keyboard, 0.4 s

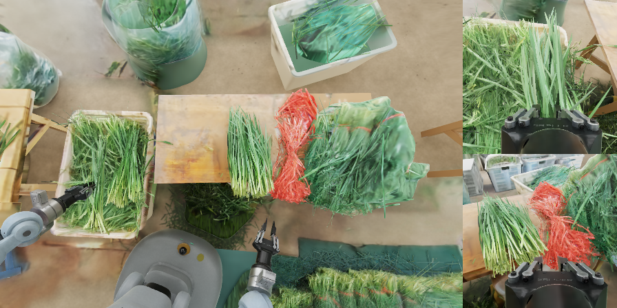R 150 836 -133, 28 61 74, 93 0 -36, 26. L -605 946 19, 20 85 49, 98 -16 -12, 23. Camera 1495, 0 99 16, 100 0 0

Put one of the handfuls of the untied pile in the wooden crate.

R> x1 L> a26 f46 s9 x10
